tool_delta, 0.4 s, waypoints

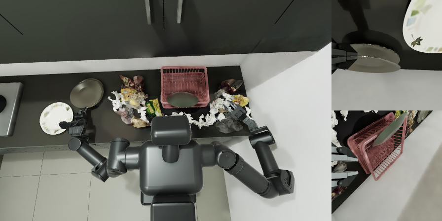R 400 1028 374, -51 34 79, 64 -46 61, 22. L -597 1146 381, -13 48 87, -5 -88 48, 2. Camera 1238, 0 95 30, 100 0 0

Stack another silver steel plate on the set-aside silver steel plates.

R501501500500500500499 L500486508501500500498
